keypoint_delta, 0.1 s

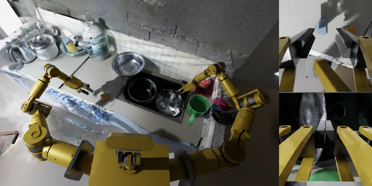R 319 1080 692, -35 93 16, 59 9 80, 2. L -399 1113 710, 46 88 9, 87 -47 16, 38. Camera 1330, 1 84 54, 100 -1 0

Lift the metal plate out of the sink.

R500487500499498504494498496 L500500500504498500496502499
